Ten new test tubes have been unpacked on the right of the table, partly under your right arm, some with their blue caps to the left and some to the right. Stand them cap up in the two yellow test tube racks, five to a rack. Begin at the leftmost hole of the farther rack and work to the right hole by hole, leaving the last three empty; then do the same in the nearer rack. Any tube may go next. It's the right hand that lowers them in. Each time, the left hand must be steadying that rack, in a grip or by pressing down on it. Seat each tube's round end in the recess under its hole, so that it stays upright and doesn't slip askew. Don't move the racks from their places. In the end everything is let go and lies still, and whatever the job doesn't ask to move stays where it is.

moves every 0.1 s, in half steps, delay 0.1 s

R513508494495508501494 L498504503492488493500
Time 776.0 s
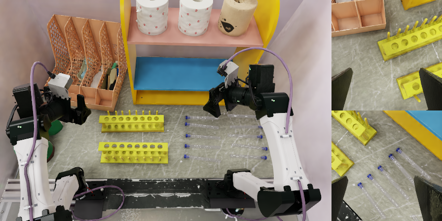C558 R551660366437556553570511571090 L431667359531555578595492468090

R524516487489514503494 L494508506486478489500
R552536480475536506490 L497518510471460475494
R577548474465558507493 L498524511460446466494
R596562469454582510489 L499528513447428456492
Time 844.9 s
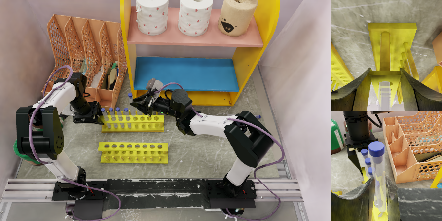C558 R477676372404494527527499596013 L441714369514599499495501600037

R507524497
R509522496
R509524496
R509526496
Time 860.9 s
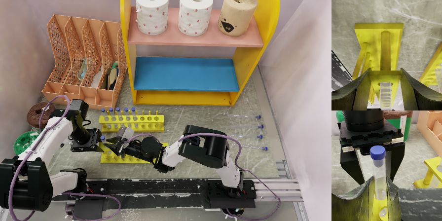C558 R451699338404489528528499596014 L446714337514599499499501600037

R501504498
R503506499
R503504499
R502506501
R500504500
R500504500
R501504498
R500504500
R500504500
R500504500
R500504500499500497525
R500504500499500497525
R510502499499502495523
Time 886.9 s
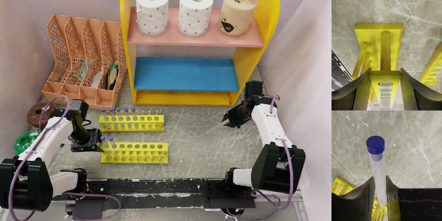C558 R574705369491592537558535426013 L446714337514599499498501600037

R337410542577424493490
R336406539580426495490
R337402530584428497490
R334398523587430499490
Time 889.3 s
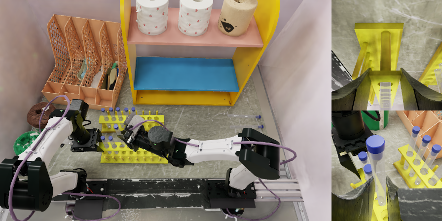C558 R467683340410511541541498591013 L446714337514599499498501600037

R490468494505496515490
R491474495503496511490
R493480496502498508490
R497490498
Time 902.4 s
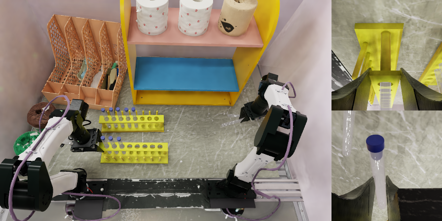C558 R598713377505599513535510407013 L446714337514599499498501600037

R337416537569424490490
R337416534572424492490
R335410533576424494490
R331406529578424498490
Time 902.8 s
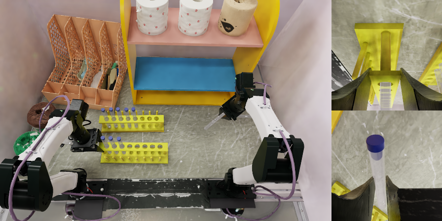C558 R571703377498591541569531434013 L446714337514599499498501600037

R328402525580424499490
R328398518583424501490
R328396510587426503490
R329392497589430507490
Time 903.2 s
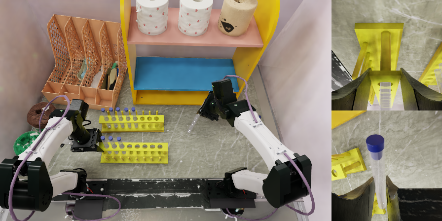C558 R545694374475575562587545481013 L446714337514599499498501600037

R327384489592432511490
R327376477596436516490
R328370468598438520490
R330366456599442525490
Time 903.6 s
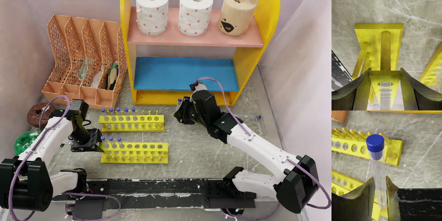C558 R519686366448552568584544531013 L446714337514599499498501600037

R332358445601446531490
R336364436599450534490
R340376424596452535490
R358398421588456532490
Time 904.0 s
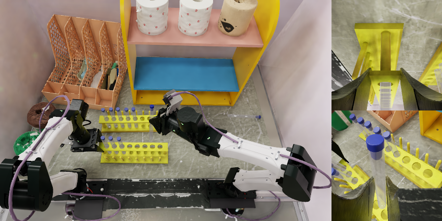C558 R494677353423523559564528572013 L446714337514599499498501600037

R376412423581458533490
R412440444563468527490
R439464458548474522490
R468488476528484515490
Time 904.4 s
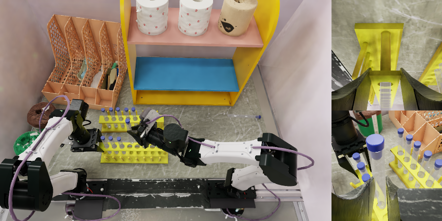C558 R476677341411505545545505589013 L446714337514599499498501600037

R483504485514490508490
R489492491508494510490
R489476491506494513490
R486460492507494516490
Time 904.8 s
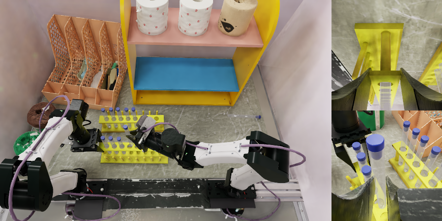C558 R475683341410506542542499591013 L446714337514599499498501600037

R486456492507494516490
R486458492507494516490
R486458492507494516490
R488460493507494516490
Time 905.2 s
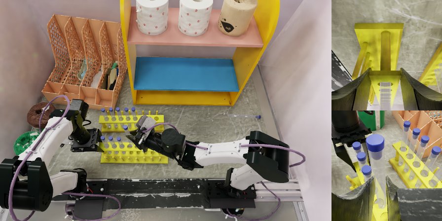C558 R475683340409505542542499591013 L446714337514599499498501600037

R490466494506496513490
R492474498504498509490
R494486499
R497494501
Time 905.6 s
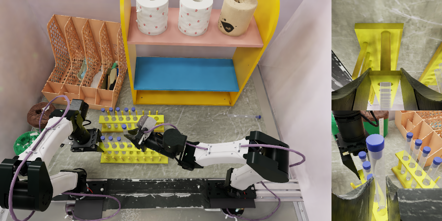C558 R474679339408499540540499592013 L446714337514599499498501600037

R497496501
R499496502
R499496502
R499496502
R499496502
R499496502
hold
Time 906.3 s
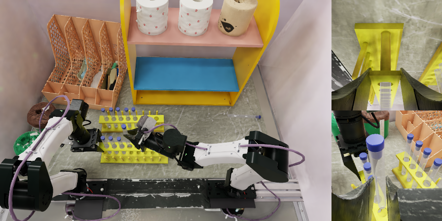C558 R473679339408498540540499592013 L446714337514599499498501600037

hold
hold
hold
hold
hold
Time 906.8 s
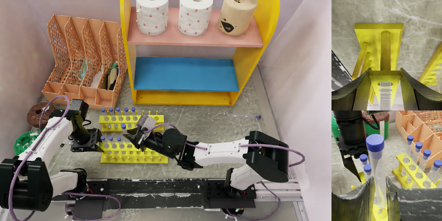C558 R473678339408498540540499592013 L446714337514599499498501600037

hold
R500506500
R501512498501500503490
R503522499
R505532499500500500490
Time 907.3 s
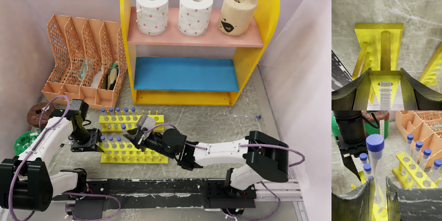C558 R473679339408498539540499592013 L446714337514599499498501600037

R507532500
R511528497
R511524497
R511522497
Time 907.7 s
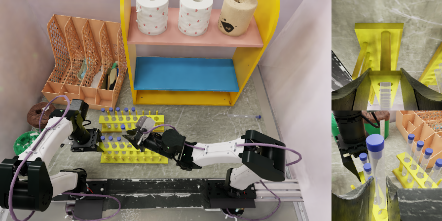C558 R473680339408497539539499592013 L446714337514599499498501600037

R511524497
R511524497
R508528498
R502526501498500496490
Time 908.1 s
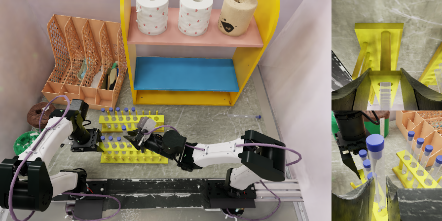C558 R474682339408498539539499592013 L446714337514599499498501600037

R496526502
R493526503498500496490
R496532502499500502490
R499538502501500505490
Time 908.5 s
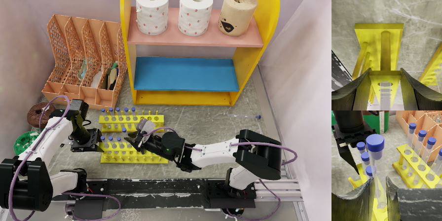C558 R473685339408500539539498592013 L446714337514599499498501600037

R503552499502500508490
R503558499502500508490
R503550499501500510490
R500542500503500511490
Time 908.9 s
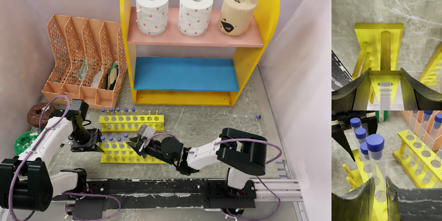C558 R474698339408503539539498592013 L446714337514599499498501600037

R500526500501500510490
R500516500500500507490
R501508498
R501504498
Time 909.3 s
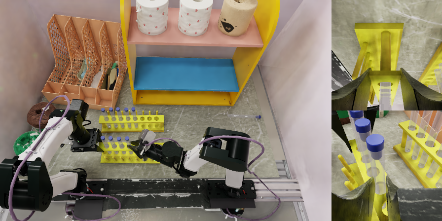C558 R474704339408501539539498592013 L446714337514599499498501600037

R500504500
R502504501
R500504500
R500504500
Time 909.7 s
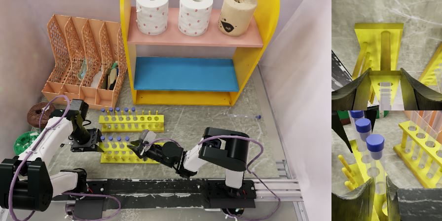C558 R474704339408500539539499592013 L446714337514599499498501600037

R502504501
R502504501
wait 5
R501504498499500497526
R501506498499500497526
R511506497497502493524
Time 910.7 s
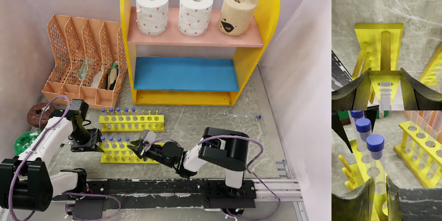C558 R474704339408500539539499592025 L446714337514599499498501600037

R521506496496502491500
R549500497484510488500
R572480501476516490500
R601480538457532490500
